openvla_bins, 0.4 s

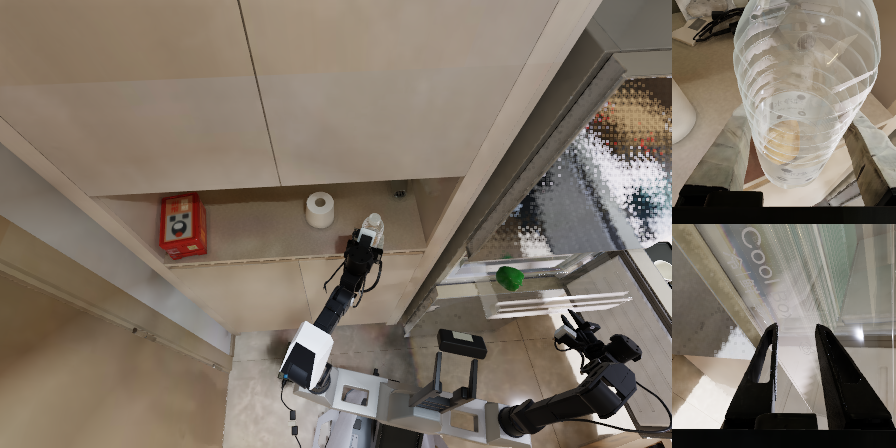R 770 302 1104, -5 -61 79, 36 -75 -55, 26. L 106 34 1005, 34 -64 69, 94 31 -17, 62. Camera 1311, 0 -51 -86

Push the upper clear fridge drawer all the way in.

126 89 153 136 141 111 64 169 127 128 128 130 133 54
